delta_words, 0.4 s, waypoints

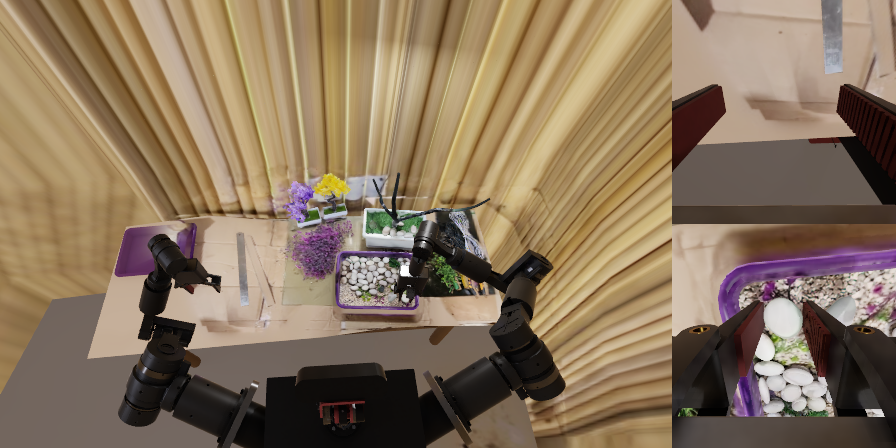R 237 1326 480, 0 100 -5, -99 0 12, 32. L -480 1212 470, 3 100 1, 100 -3 4, 86. Camera 1385, -2 85 52, 100 2 0

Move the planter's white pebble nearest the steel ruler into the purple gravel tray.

R right 1 down 6 near 1 tipaway 0 close 32 L tipaway 0
